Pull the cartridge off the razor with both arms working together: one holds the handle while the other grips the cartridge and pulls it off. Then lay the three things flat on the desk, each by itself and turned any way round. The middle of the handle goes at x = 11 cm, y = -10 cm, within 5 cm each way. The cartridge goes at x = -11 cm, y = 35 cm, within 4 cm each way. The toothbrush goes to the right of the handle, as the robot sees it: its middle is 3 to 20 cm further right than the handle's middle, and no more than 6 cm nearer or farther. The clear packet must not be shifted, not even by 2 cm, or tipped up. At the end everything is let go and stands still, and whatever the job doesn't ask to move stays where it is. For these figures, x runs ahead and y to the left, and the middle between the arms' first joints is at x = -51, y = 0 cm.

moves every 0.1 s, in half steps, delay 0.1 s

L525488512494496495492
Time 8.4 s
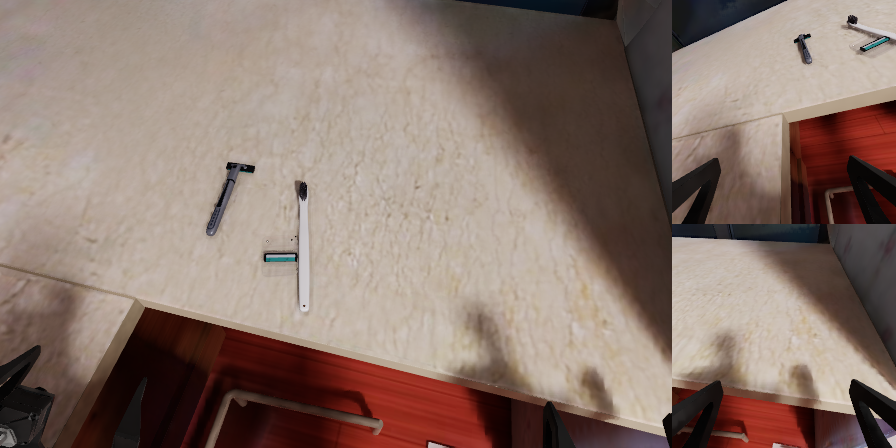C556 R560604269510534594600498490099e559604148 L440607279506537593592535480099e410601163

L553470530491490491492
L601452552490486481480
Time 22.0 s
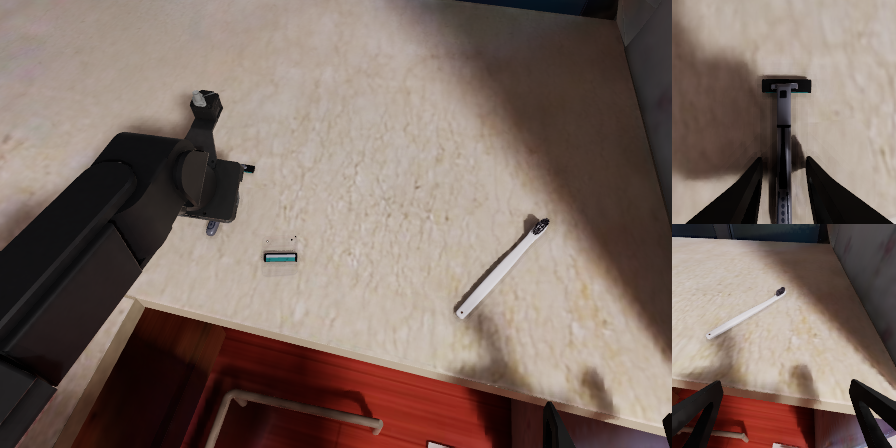C556 R560604269510534594600498490099e559604148 L462615335508588546598500483033e427561242

hold
hold
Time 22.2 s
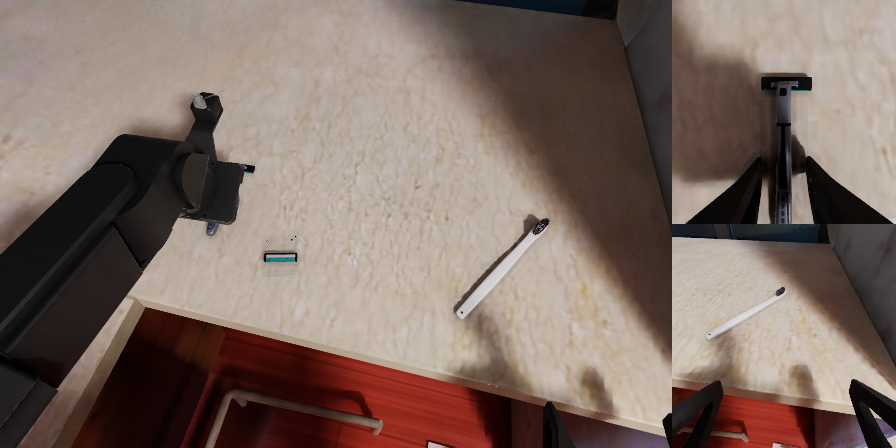C556 R560604269510534594600498490099e559604148 L462615335508588546598500483033e427561242

L498502500500500502467
L498502500500500502467
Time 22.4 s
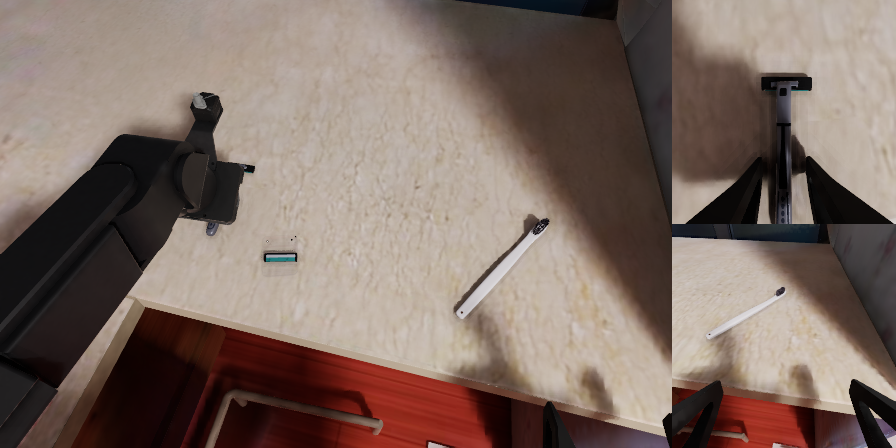C556 R560604269510534594600498490099e559604148 L462615335508588546599500483019e427561242

L500502498500500500481
L498502498500500500491
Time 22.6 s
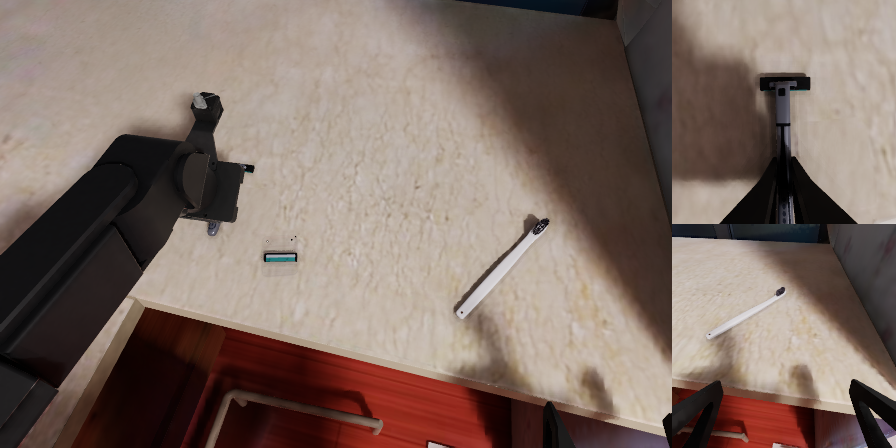C556 R560604269510534594600498490099e559604148 L462615335508588546598500483010e427561242

L498502500500500500491
L498502500500500500491
L500476498500498500491
L502450498500494502491
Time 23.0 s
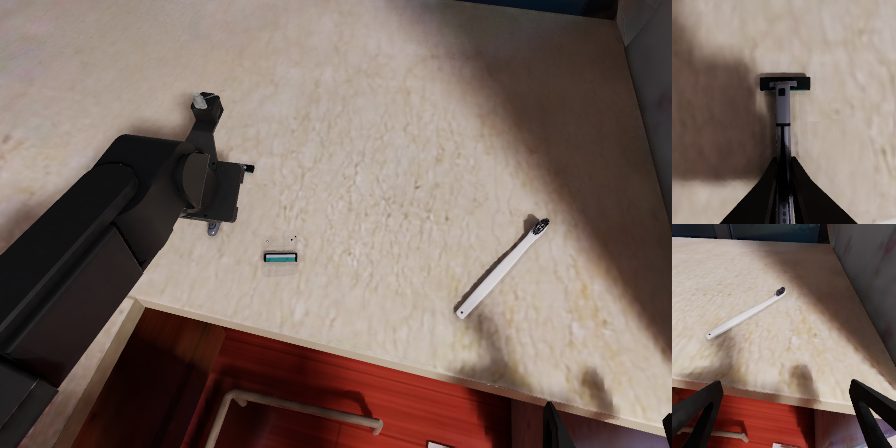C556 R560604269510534594600498490099e559604148 L462614335508589545599500484010e427561242

L539440483502492500491
L574436474508492499491
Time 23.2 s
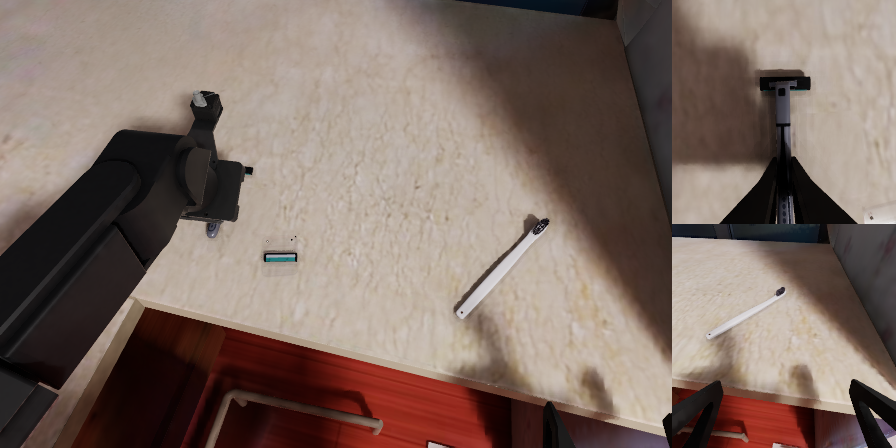C556 R560604269510534594600498490099e559604148 L463609332503590544600501491010e428563241

L611456457508496497491
L642474444506498496491
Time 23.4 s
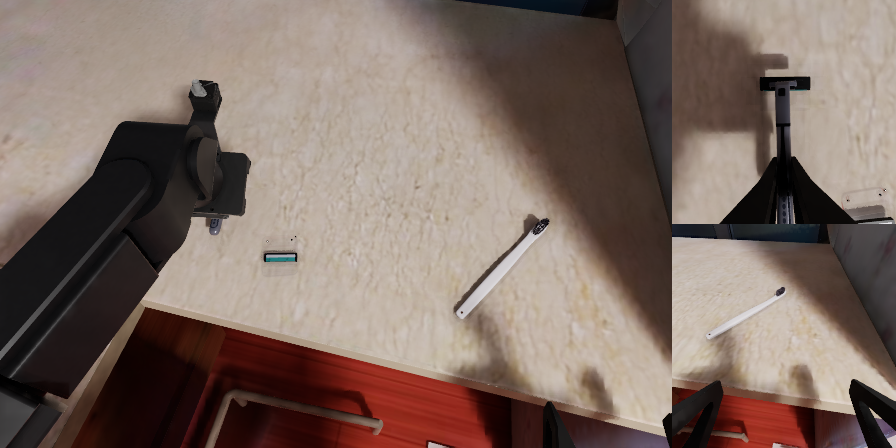C556 R560604269510534594600498490099e559604148 L469607329501589545600502495010e431565240

L646480442506498498491
L632480443504498498491
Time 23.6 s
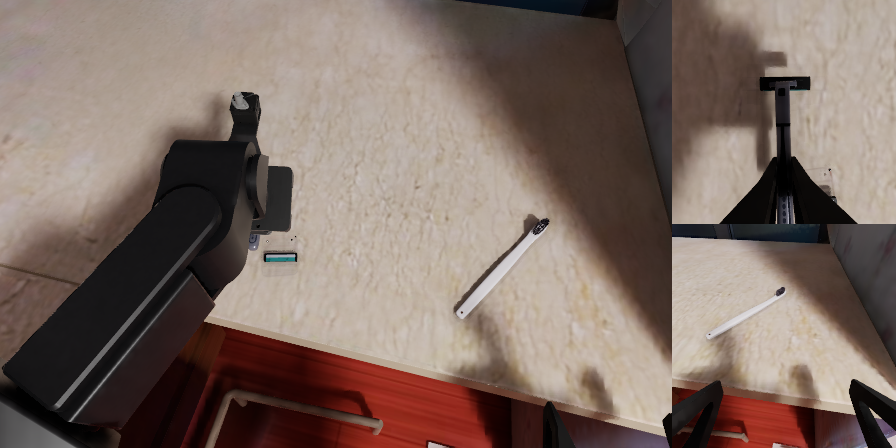C556 R560604269510534594600498490099e559604148 L483607323500589545600502497010e438567239

L610488451504496498491
L597496458504496498491
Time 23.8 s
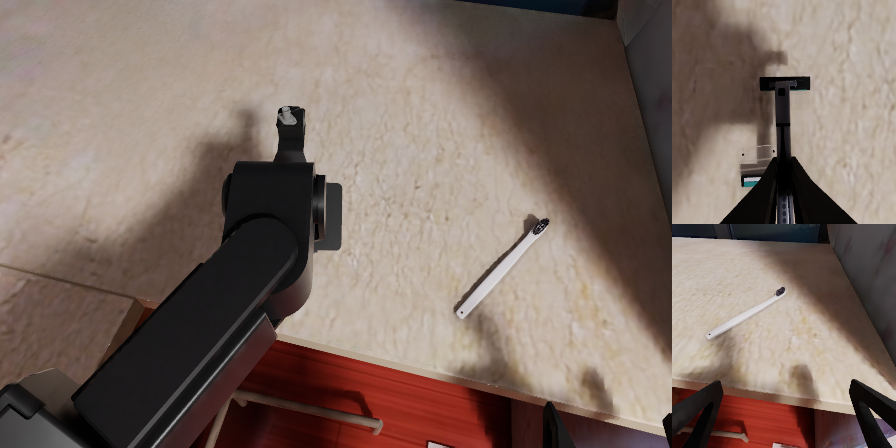C556 R560604269510534594600498490099e559604148 L493606317499589546600502500010e445569238

L566520470
L539540485
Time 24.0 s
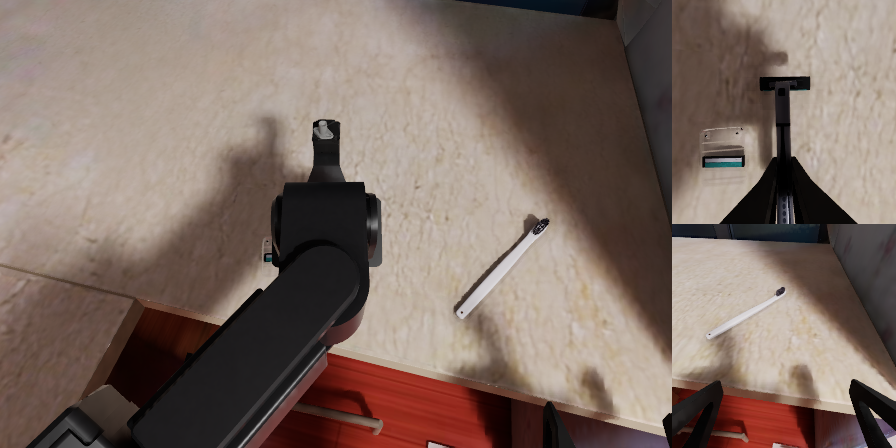C556 R560604269510534594600498490099e559604148 L502608314500588548600500500010e451571236

L506546496
L494544497
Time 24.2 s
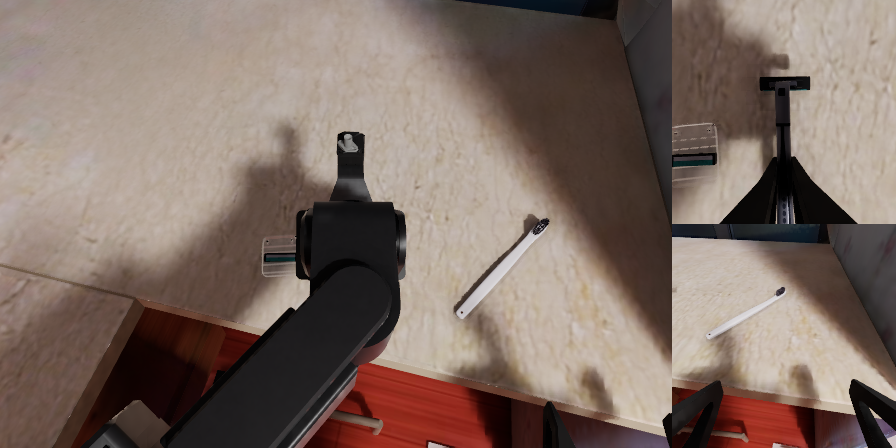C556 R560604269510534594600498490099e559604148 L502612313499588547600501500010e452572235

L500520500
L504500502e501492508
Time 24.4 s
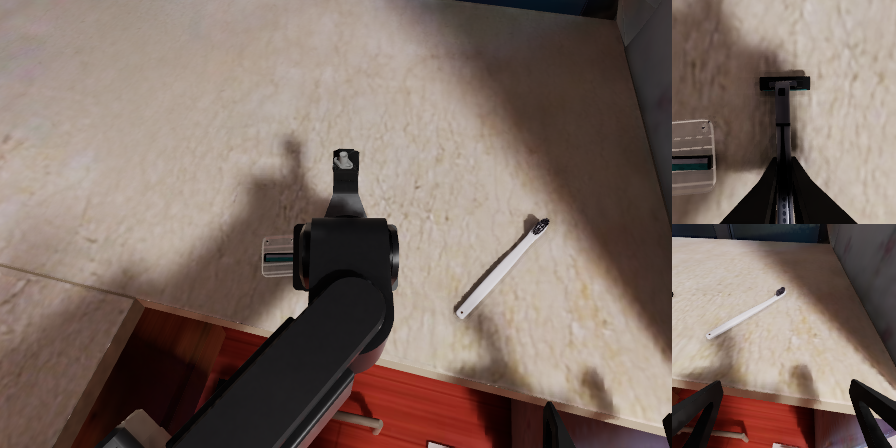C556 R560604269510534594600498490099e559604148 L502615313499588547600501501010e452572235

L504496502e499490508
L498494504
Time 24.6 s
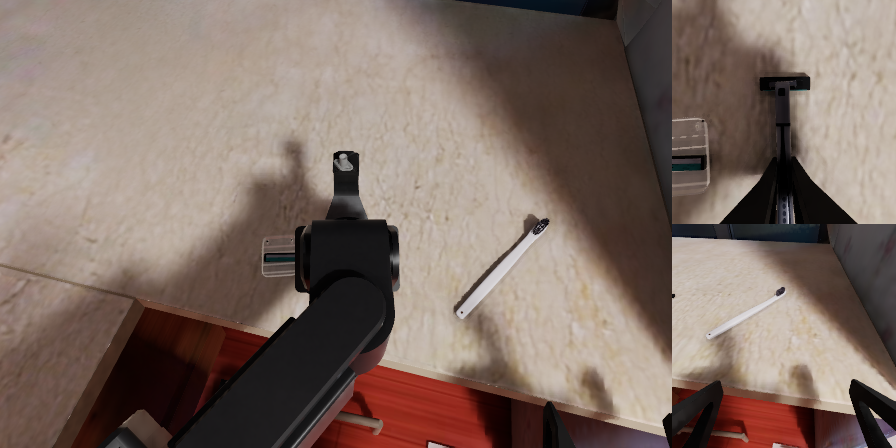C556 R560604269510534594600498490099e559604148 L503615313500588547600500501010e452572235

L499494506
L499494506
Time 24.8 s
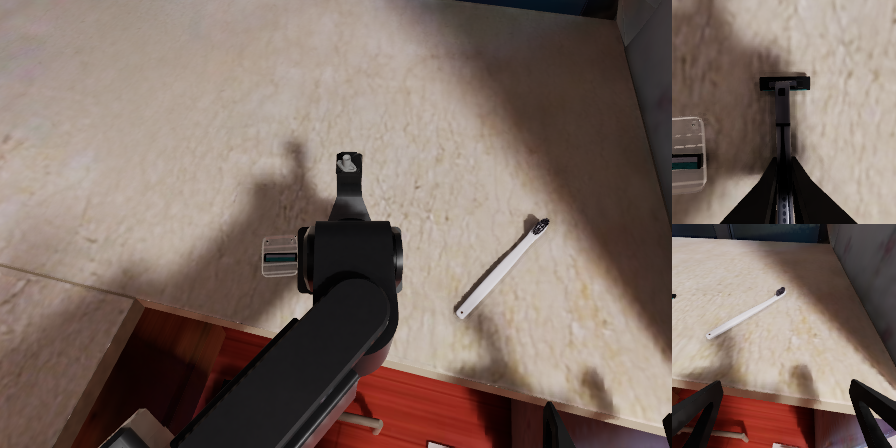C556 R560604269510534594600498490099e559604148 L503615313500588547600500500010e453572235

L497494506
hold
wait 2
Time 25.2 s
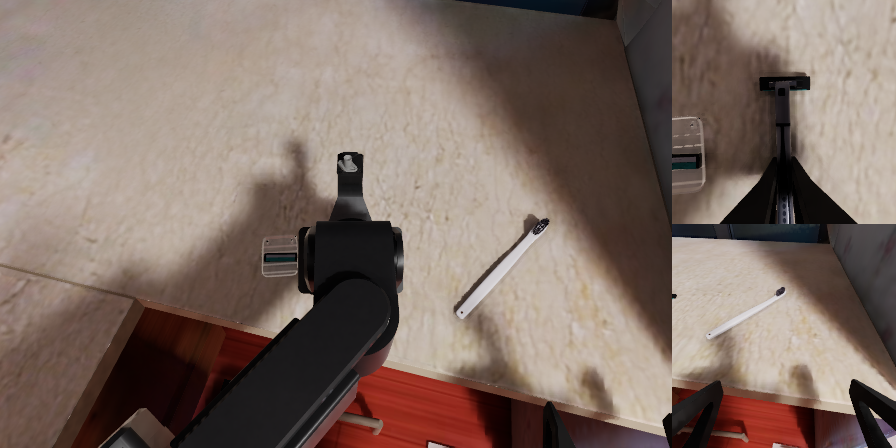C556 R560604269510534594600498490099e559604148 L503615313500589547600500500010e453572235

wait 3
L498498500
L498494500
L498494500500498500519
L498494502502498500519
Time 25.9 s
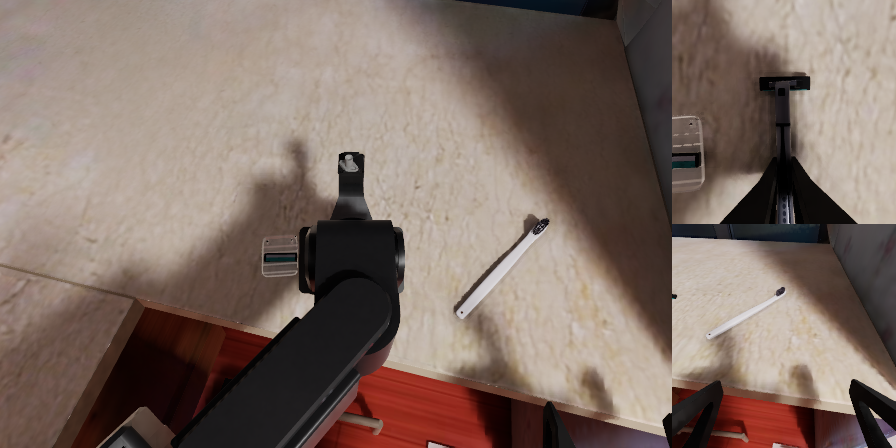C556 R560604269510534594600498490099e559604148 L503615312500589546600500500012e453571235

L498494502502500500516
L500494502
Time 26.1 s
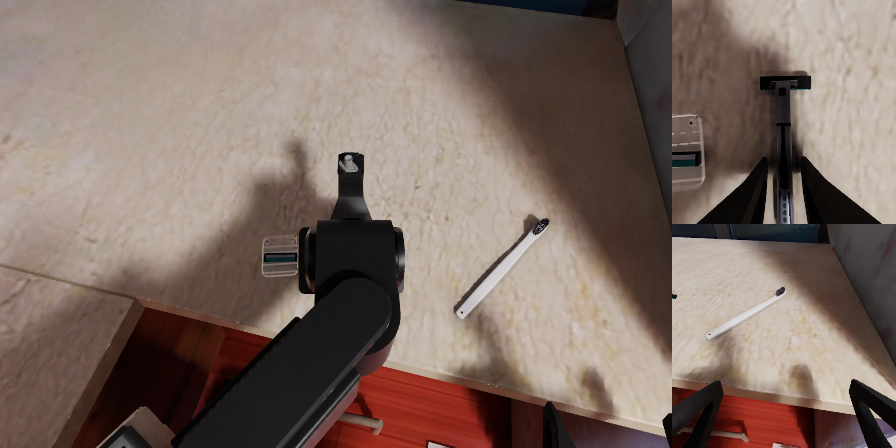C556 R560604269510534594600498490099e559604148 L503615312500589546600500500027e453571235

L498494504
L498494504
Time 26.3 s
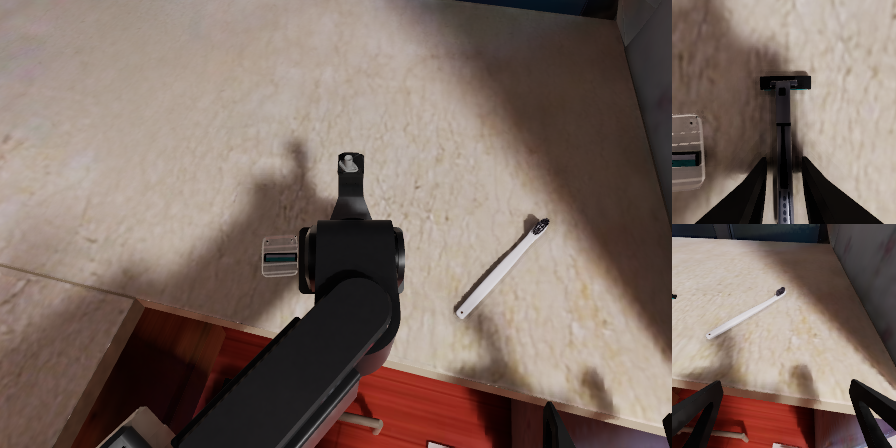C556 R560605269510536593599497490098e559604148 L503614312500589545600500499028e452571236

L498494504
R475492518494498500494 L492466503506510498505
R453482534488498501494 L486440503510520497505
R415462563484496503484 L451416510518534495510
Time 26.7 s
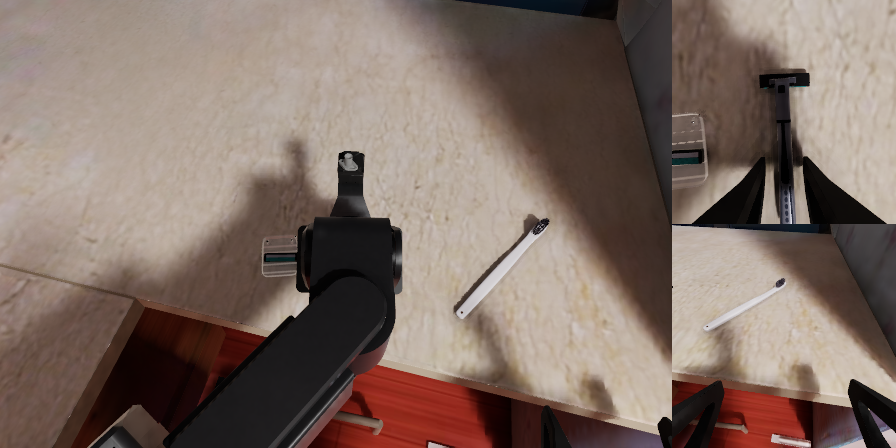C556 R556604272510543590599496491091e557605154 L501608313505588548600500490033e445571236

R390456581480494506487 L428410506519544492508e359500498
R377464590480492506480 L390428503521542490511
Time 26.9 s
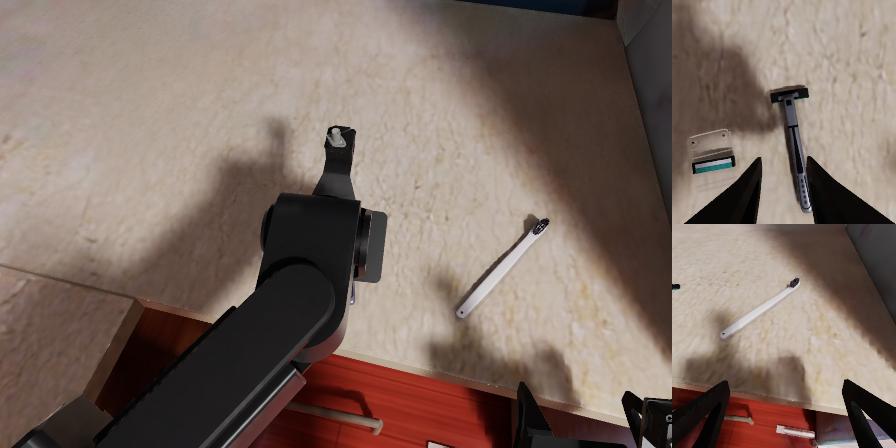C556 R545599280508549587600497492077e551605166 L493600314516584551596498473039e431571236

R377486588476492506488 L371454497521542492508
R375504587472492506480e454472628 L369468491517542491511
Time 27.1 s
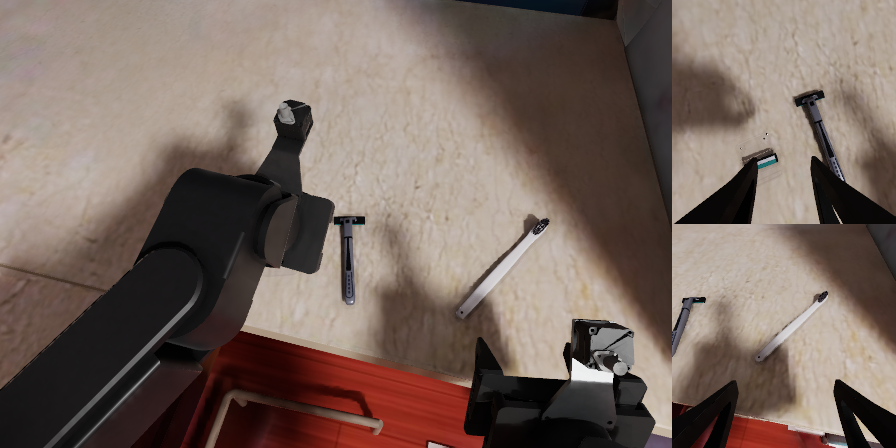C556 R537598286506555583600498494067e546604175 L484598314524582552592498461044e419570233

R375506589472492504487e463460632 L365464497517538493507
R377506588472490500480 L374458504517532493509
